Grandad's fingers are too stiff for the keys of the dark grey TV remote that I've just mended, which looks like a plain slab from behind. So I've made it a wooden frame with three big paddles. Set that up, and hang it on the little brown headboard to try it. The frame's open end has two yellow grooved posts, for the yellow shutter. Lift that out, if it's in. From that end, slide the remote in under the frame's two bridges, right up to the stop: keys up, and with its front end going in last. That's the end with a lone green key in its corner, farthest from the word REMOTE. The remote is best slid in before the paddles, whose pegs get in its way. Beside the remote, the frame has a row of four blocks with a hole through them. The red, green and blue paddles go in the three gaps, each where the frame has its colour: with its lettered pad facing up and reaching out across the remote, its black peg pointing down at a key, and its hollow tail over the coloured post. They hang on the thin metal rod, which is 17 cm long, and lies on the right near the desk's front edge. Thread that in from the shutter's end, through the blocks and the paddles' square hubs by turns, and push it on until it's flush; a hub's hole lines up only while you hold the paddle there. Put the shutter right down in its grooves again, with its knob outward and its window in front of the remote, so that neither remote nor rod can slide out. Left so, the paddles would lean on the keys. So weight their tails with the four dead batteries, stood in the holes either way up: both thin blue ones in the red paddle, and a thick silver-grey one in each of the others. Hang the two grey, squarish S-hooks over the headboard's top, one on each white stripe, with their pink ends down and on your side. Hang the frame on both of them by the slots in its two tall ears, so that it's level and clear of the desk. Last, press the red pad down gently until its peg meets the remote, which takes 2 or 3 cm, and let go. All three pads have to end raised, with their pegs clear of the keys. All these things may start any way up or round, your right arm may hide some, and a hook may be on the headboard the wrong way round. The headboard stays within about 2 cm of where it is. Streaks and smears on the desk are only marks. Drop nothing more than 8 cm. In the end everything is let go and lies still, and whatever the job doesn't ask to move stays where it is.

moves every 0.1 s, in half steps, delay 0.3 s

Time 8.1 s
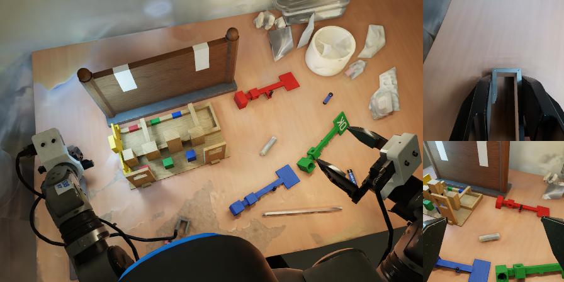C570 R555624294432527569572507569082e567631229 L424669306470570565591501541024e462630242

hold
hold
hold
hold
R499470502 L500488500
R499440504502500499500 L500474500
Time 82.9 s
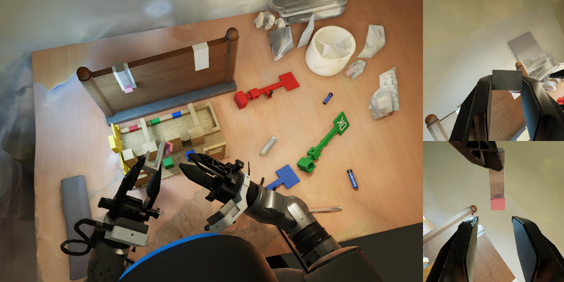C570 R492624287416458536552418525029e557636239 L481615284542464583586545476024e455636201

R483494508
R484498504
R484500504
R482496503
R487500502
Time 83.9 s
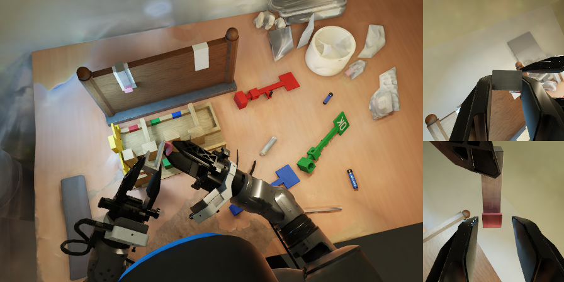C570 R486620291417458536551416520029e553638242 L481615284542464583586545476024e455636201

R494502500
R494500500501500498470
R494500500501500498470
R496498501500500500484
R496498501502500501485
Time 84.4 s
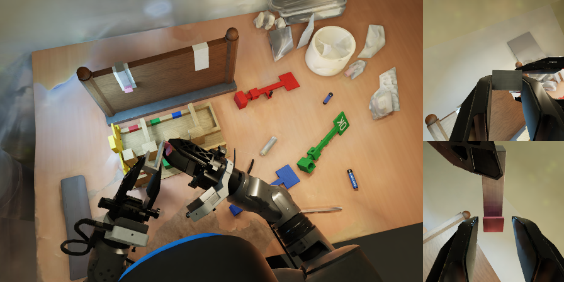C570 R484620291416458536550416521016e552638243 L481614284542464583586545476024e455636201

R496498501502500501484
R496498501
R496498501
hold
hold
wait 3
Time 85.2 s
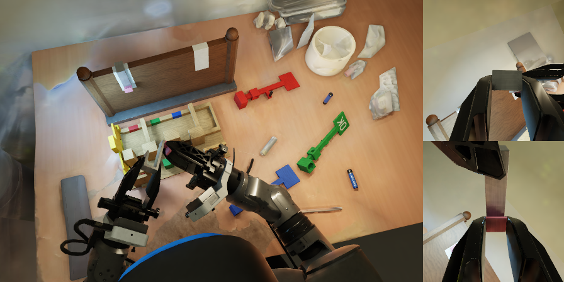C570 R484620292416458535550416520016e553638244 L481614284542463583586545477024e455636202

Re522492517
Re543482537
Re554474551
Re547468555
Re538464557
Re531460559
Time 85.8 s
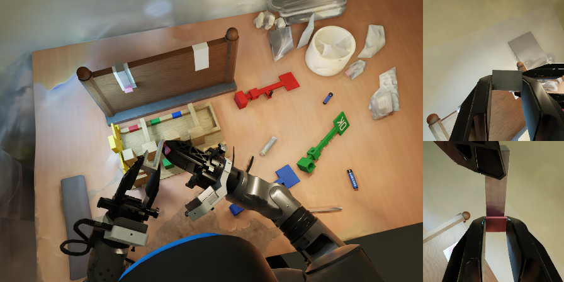C570 R484619292416458535550415518016e557635249 L481614284541464583586545477024e455636202

Re522458560
Re514454562
Re505452562
Re497456553
R501502496
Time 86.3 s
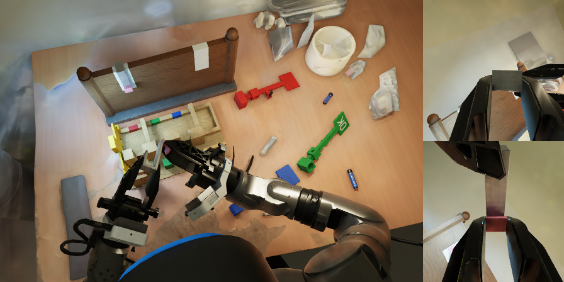C570 R484619292416458535550415518016e564627261 L481614284541463583586545477024e455636201

R501502496
hold
R499494498
R499494498
R499494498
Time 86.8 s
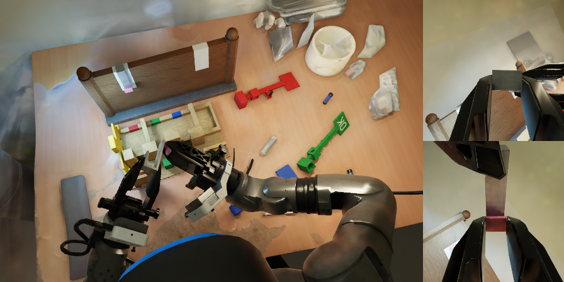C570 R484620292417458536551416519016e564621270 L481615284542464583586545476024e455636201

R500494500
R500494500
R500494500
R498494499
R498494499
R500496500
R500496500
R500496500
R498496499
R500496500
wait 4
L500500500500500500514
L500500500500500500513
L500502500500500500510
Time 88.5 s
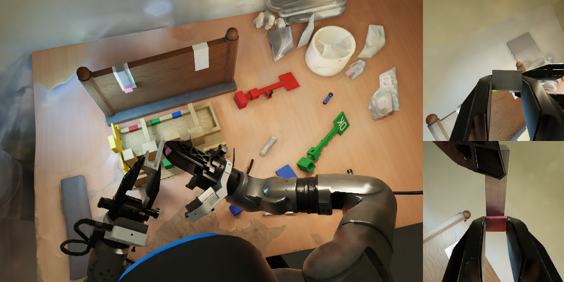C570 R484620292417458536551416520016e564621270 L481615284542464583586545477024e455636201

R500502506
R500500506
R501500504
R495484526487508502490 L489510487
R489468547473514509490 L482516470
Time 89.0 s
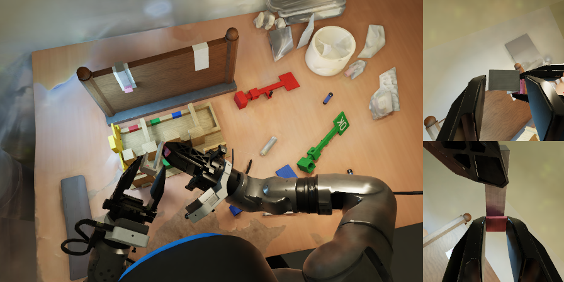C570 R484619291416457535551417521016e563621270 L482614284543463583586546476035e455636201

R486454563463520514490 L467500478487502502500
R489446570464522517490 L459484497472508504500
R488456565463520512490 L452454522466508503517
R488460563463520512490 L456444537462510502517
R493472546473514509490 L468460532471506500509
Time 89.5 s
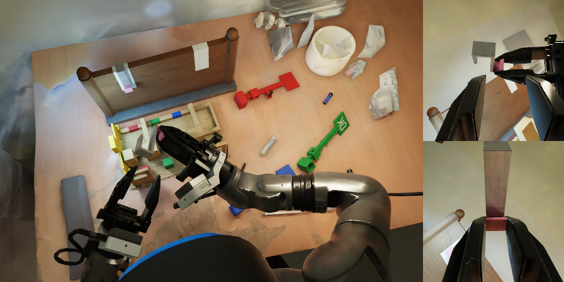C570 R481614298422459547557423529016e561622271 L478616280544468584585546473036e453633198

R497478547473516507490 L467468530466506501500
R497478553468518510490 L459466534462508502500
R500478558463520512490 L449470531457510504500
R506486560461520512490 L445486524454508501500
R515498558461520512490 L443510509453508503500
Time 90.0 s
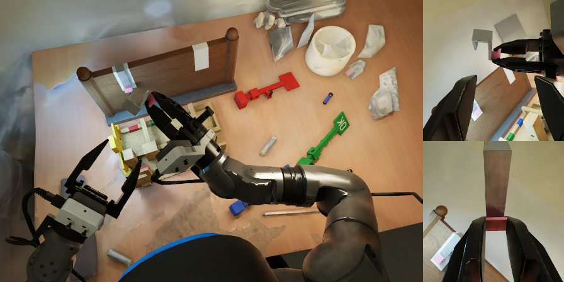C570 R479606309432466565568438539016e555623273 L471606287552491585580541455052e440621203

R518506555461520512490 L442522498453508503500
R525518553463520512490 L444548484455508504500
R529526552463520512490 L444556476457508504500
R523520536475514507490 L458540480472504503500
R525528530477514506490 L460542478476502506500
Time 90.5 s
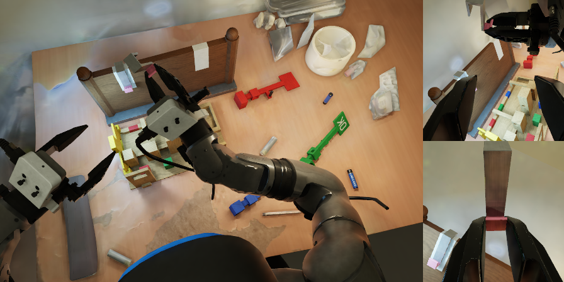C570 R480605320444482581579458545016e548625274 L463607289561521576572525435052e433608209

R529534529477514506490 L460548474477504508500
R529536529475514507490 L456552473475504507500
R533538530475512507490 L454554470475504507500
R534544528473512509490 L453558468473504509500
R534546526474512509490 L455556468474504509500
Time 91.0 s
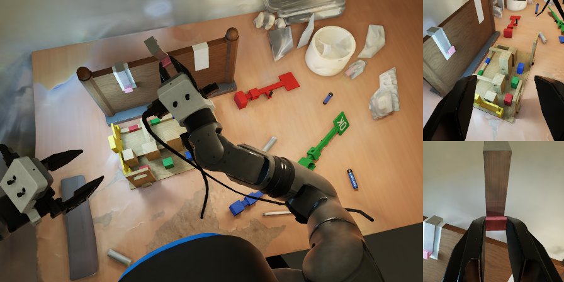C570 R485610327454495589586473543016e546627272 L456620283566540564566509426052e433605208

R532546526473512509490 L466532482485500508500
R532546526474512509490 L478506496496498505500
R531544523475512507490 L486492504
R519530514484508506490 L486490506
R514522510486504504490 L486490504
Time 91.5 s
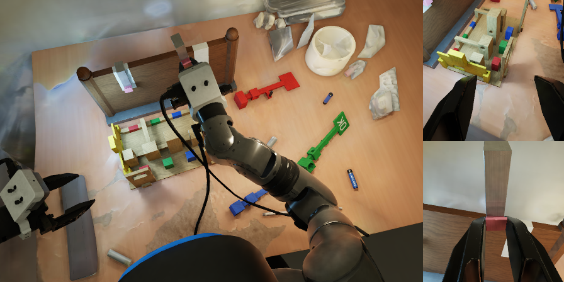C570 R494620333464511593592489537016e546629270 L450632276568553552562497422052e433605208

R514524510487504502490 L486490504
R514526510487504502490 L486490504
R512524510489504503490 L486490504
R509520507491502502490 L486490504503496503500
R505514505493502502490 L486490504
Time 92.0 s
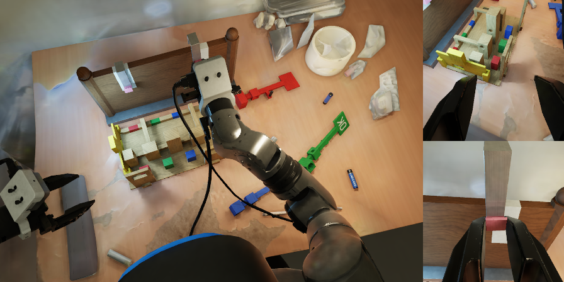C570 R498625336468519593594496533016e546629269 L450632276568553551562497422052e433605209

R503510503493502502490 L486490504
R503510503494502500490 L486490504503496503500
R503510503494500500490 L486490504503496503500
R503512503494500500490 L488490505
R501508502 L490490506
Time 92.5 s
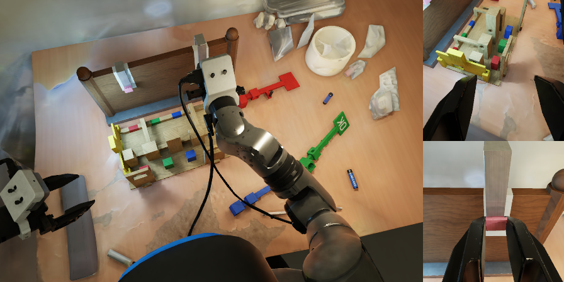C570 R500629338470524592595500531016e546630269 L450632276568553552562497422052e433605209

R499506502 L490488506
R498504499 L490488506
R498502499 L491490504
R496502499 L491490504
R496502499 L491490504
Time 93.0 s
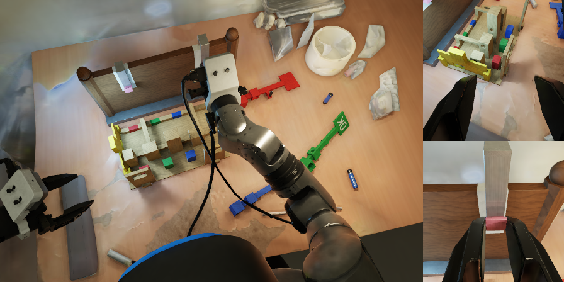C570 R501630339471526592596502529016e546630269 L450632276567553552562497422052e433605209

R496502499 L491490504
R496502499 L491490504
R496502499 L491490504
L491490504
L491490504
L493494504
L495496503
L496498501
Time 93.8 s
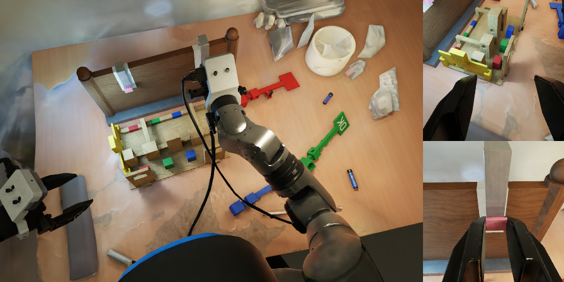C570 R501631338471527592595501530016e546630269 L449631277567553552563498422052e433605209

hold
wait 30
R498502506494502498490
R497502510489502495490
R498506514483502493490
R499510516481502493490
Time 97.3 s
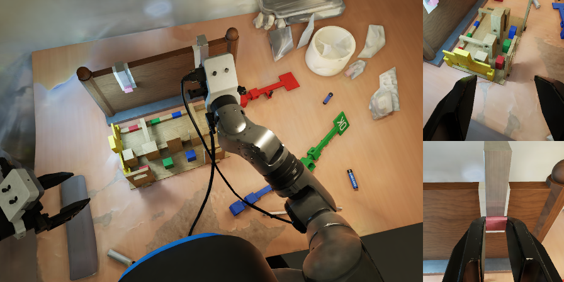C570 R500630338470527592595501530016e546629269 L448631277566553553563499423052e432605209

R500510515487502496490
R502510513492502498490
R502508509
R500504508
R500502506
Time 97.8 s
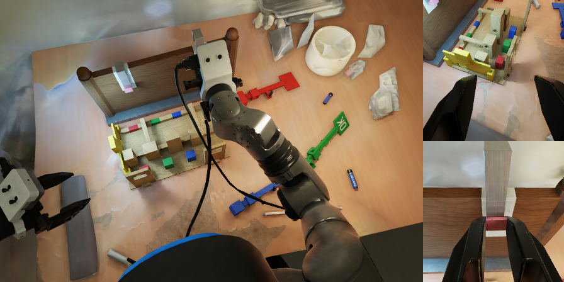C570 R499631342472537589595500530016e543626273 L448631277566553553563499423052e432605209

R499502504
R499506502
R499508502
R500512500
R500516500502500501490
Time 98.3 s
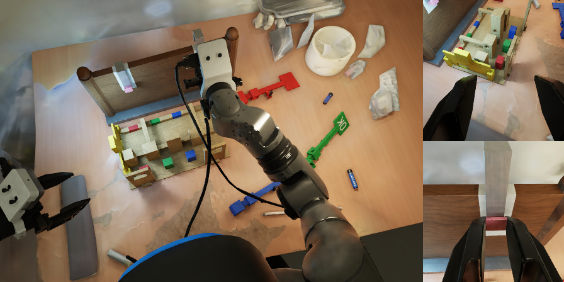C570 R499632342472537588595501530016e543626274 L448631277566553553563499423052e432605209

R501522498504500501490
R501526498504500501490
R501530498506500500490
R499516502512502503490
R499512502510502503490
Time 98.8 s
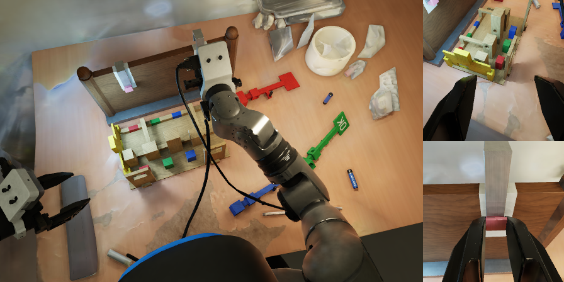C570 R499635342472536589595501530016e543627272 L448631277566553553563499423052e432605209

R499510502506500502490
R500508500506500502490
R500510500
R500508500
R500510500504500501490
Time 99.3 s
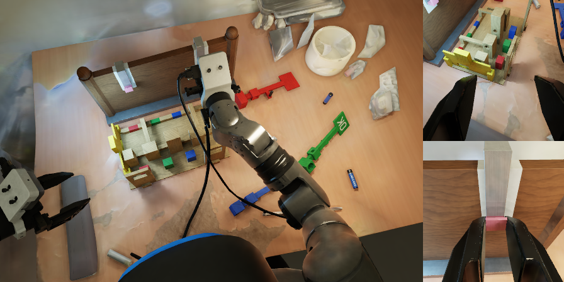C570 R499638343471530591595501530016e544629270 L448631277566553553563499423052e432605209

R500512500506500502490
R500508500
hold
hold
hold
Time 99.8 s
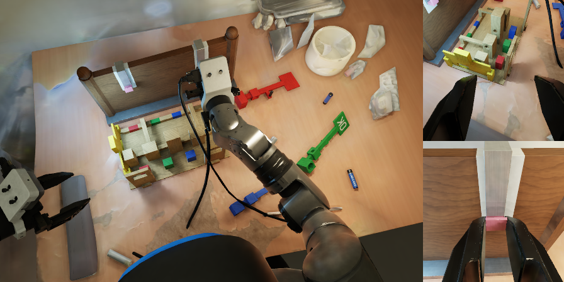C570 R499640343471527592595501530016e544630269 L448631277566553553563499423052e432605209

hold
hold
hold
hold
R501502498498500499514
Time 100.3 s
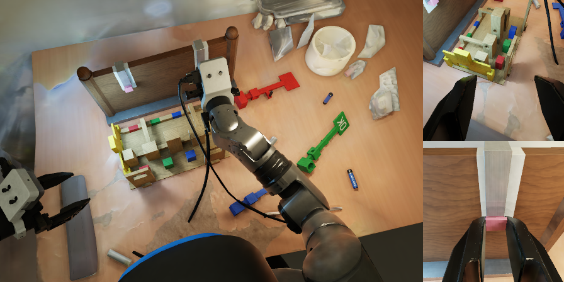C570 R499640343471527592595501530016e544630269 L448631277566553553563499423052e432605209

R501502498498500499513
R501500498498500499510
hold
hold
hold
R506496487
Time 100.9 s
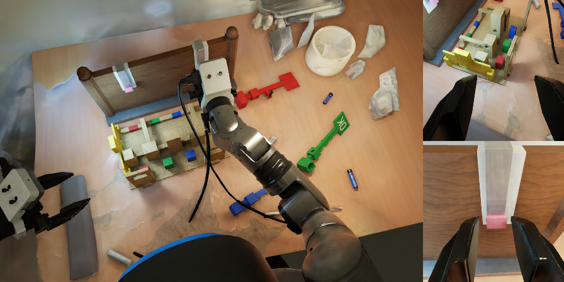C570 R499640343471527592595501530027e544630269 L448631277566553553563499423052e432605209

R510492472
R507488448
R498486433496500499500
R480492426490498497522
R461502424485496496522
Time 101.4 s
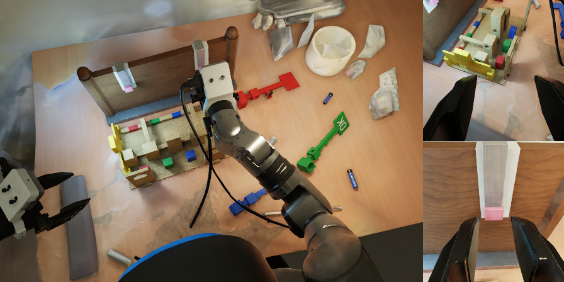C570 R500639338472528592596500529027e545631266 L448631277566553553563499423052e432605209

R459510432483496493511
R461514433484496491500
R461516433484496491500
R460514435483496493500
R473512455489496495500
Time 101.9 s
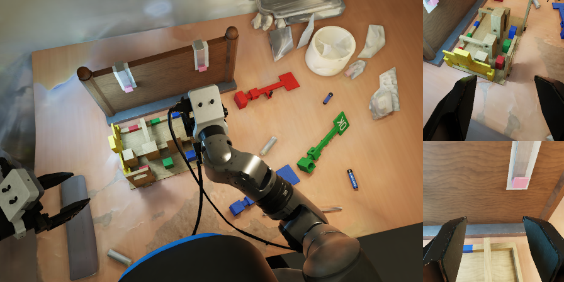C570 R494639323472537589596500530049e543634261 L448631277566553553563499423052e432605209

R477510462491496495500
R479508465493496496500
R477510464491496495500
R482508470493496496500
R483508472492496498500
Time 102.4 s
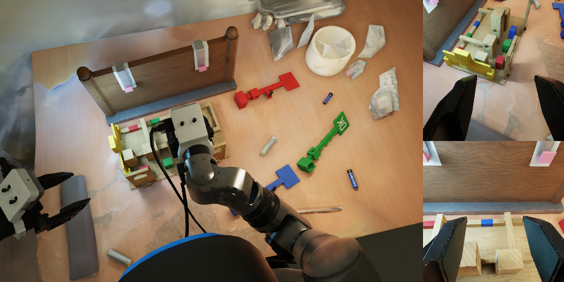C570 R488641313473545585595500531049e537635258 L448631277566553553563499423052e432605209

R484506477494496498500
R485506479494496498500
R490506485e498500499 Le500500500
R490506485
R487504486
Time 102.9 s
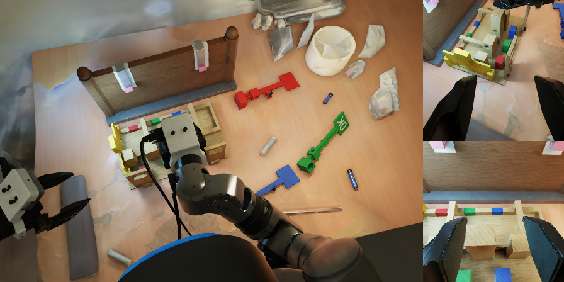C570 R486642309473548583595499531049e534636256 L448631277566553553563499423052e432605209

R489502488e498498501 Le500500500
R489504487496498499500
R487504486
R489504488e498498501 Le500500500
R491504489
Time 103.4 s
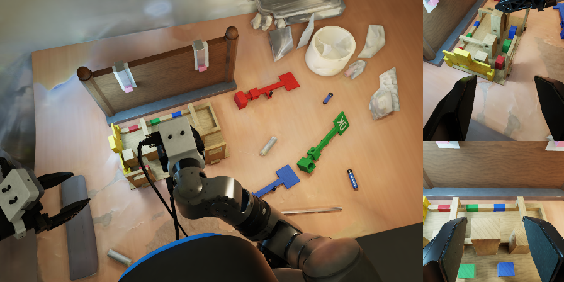C570 R485642308473549583595499531049e534636256 L448631277566553553563499423052e432605209

R492504491
R494504492
R493504494
R493504494
R495504495
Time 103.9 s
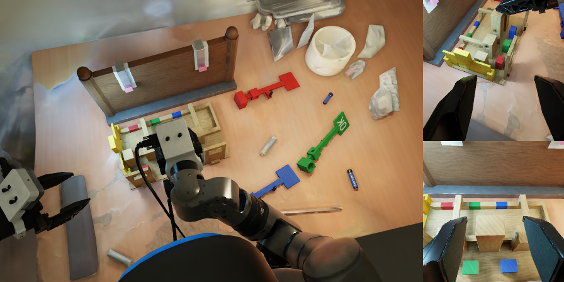C570 R485642307473550582595499531049e534636257 L448631277566553553563499423052e432605209

R495504495
R495502495
R493502494
R493504494
R495502495
R495502495
R495502495
R493502494
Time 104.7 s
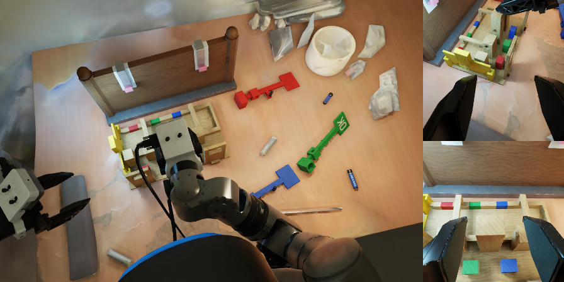C570 R485642307473550582595499531049e534636257 L448631277566553553563499423052e432605209

R493502494
R495502495
R495502495
R495502495
R495502495
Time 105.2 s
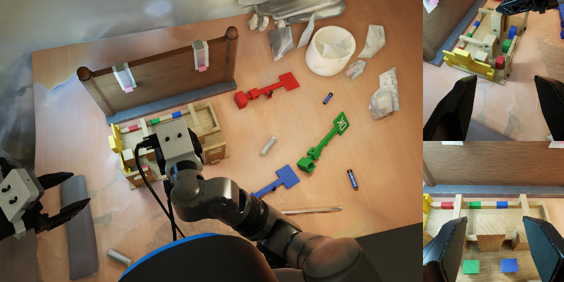C570 R485642307473550582595499532049e534636257 L448631277566553553563499423052e432605209

R495502496
R495502496
R497502497
R497502497
R497502497
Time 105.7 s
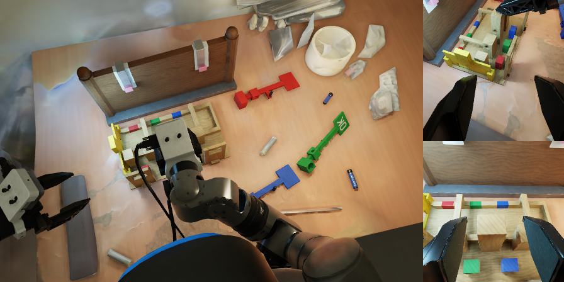C570 R484642306473550582595499532049e534636257 L448631277566553553563499423052e432605209

R497502497
R497502497
R497502497
hold
hold
hold
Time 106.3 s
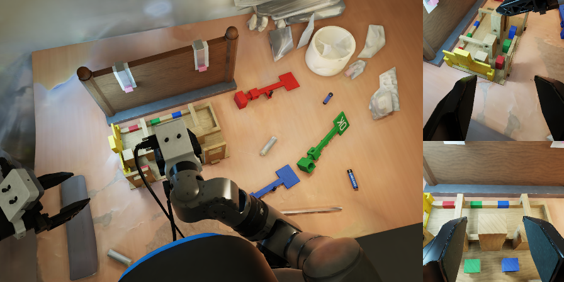C570 R484642306473550582595499532049e534636257 L448631277566553553563499423052e432605209

hold
hold
hold
hold
hold
hold
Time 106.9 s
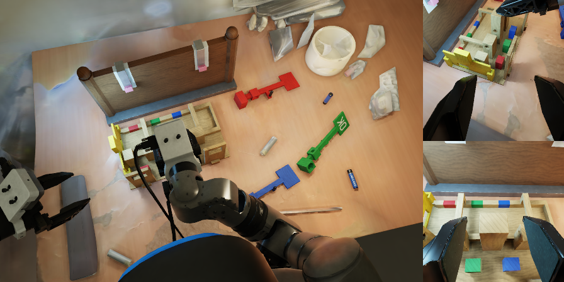C570 R484642306473550582595499532049e534636257 L448631277566553553563499423052e432605209

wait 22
R499514504
R498526506498498501500
R498522506
R498518508
R496516507
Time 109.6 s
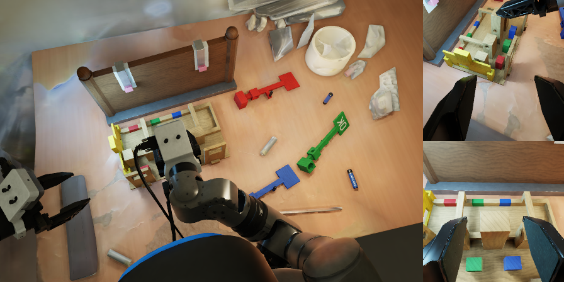C570 R483645306472552581594500533049e534636256 L448631277566553553563499423052e432605209

R500516506
R500512506
R500510506
R500510506
R500508506
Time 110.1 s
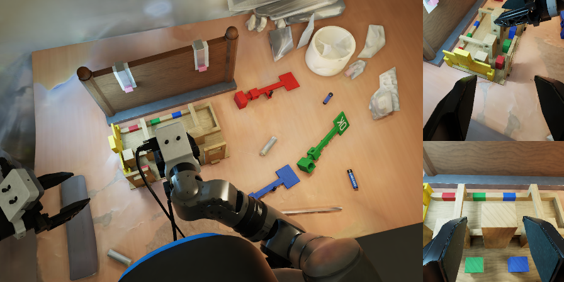C570 R483649307471552580594501534049e535636256 L448631277566553553563499423052e432605209

R500508506
R502508507
R502506507
R503502505
hold
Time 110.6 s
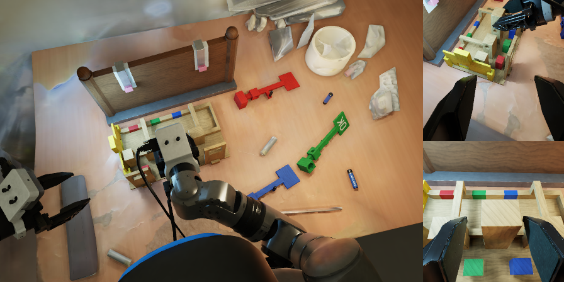C570 R482651307471552580594501534049e536636256 L448631277566553553563499423052e432605209

R501498502502502501460
R501498502502502501460
R501498502502500501465
R499498502500500500471
R499498502500500500470
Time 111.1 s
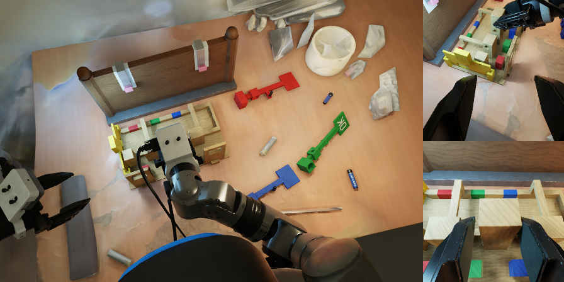C570 R483652308472552581594501533030e536636256 L448631277566553553563499423052e432605209

R499498502500500500470
hold
hold
hold
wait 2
R501484496
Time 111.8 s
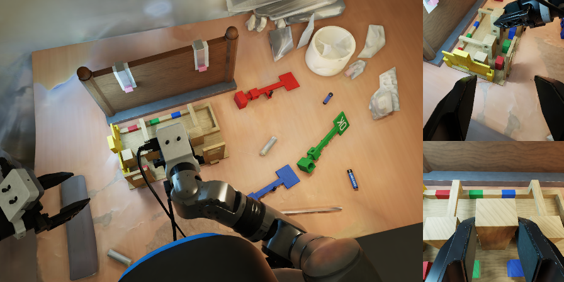C570 R483652308472552580594501533030e536636256 L448631277566553553563499423052e432605209

R502468492500498500490
R505462474502484501490
R507460462503470503490
R504472455503460505490
R499480454501454504490
R493486460500452506490
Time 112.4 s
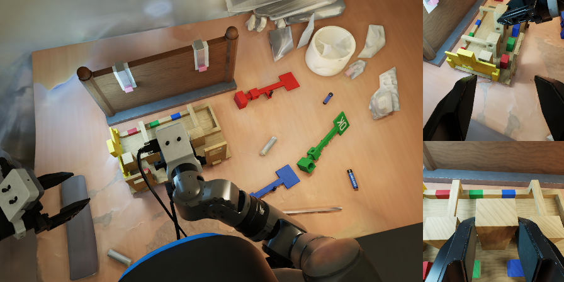C570 R484649305469553579593499538030e537636256 L448631277566553553563499423052e432605209

R493488467500452506490
R491490474498454506490
R490488478498456506490
R490488485498456506490
R491486489500456506490
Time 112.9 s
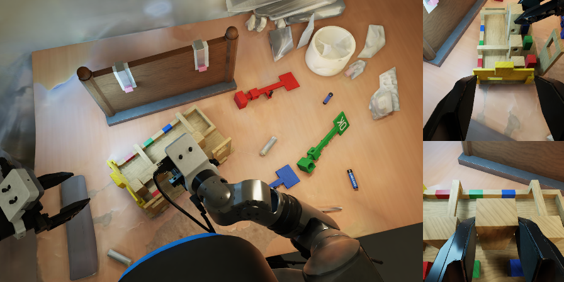C570 R485647297444553564574498567030e549634259 L448631277566553553563499423052e432605209

R488484492500456508490
R487484496502458509490
R486488498502458509490
R487488502502458507490
R486488504502458507490
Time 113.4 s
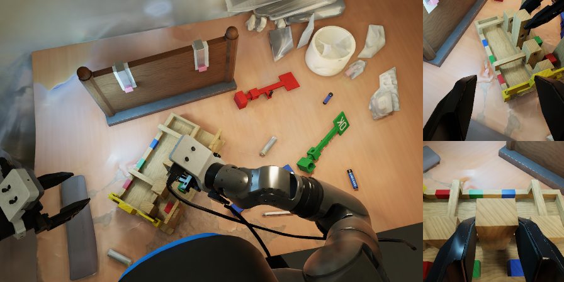C570 R484648293426555538546501589030e558628266 L448631277566553553563499423052e432605209

R486486504502458507490
R486488506502458507490
R487490509502456507490
R487490511505458505490
R488492511505458505490
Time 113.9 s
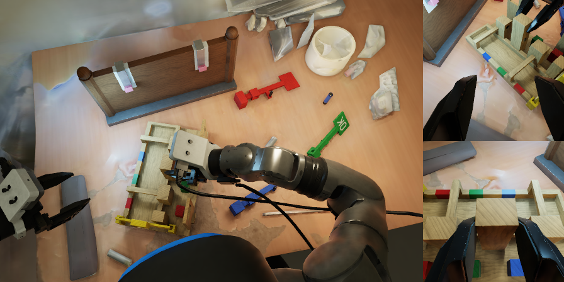C570 R481648291416555506510504599030e560621273 L448631277566553553563499423052e432605209

R486492513505458505490
R485492515502456507490
R485494515503456505490
R489496518503458505490
R493502517503468505490
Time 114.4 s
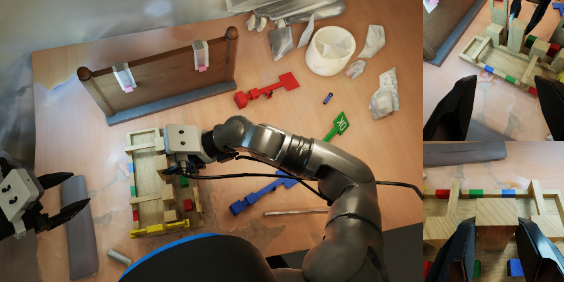C570 R478648291419554477475504597030e554617278 L448631277566553553563499423052e432605209

R498506516503480505490
R500504515503488503490
R498500514503492503490
R499498512
R499500510
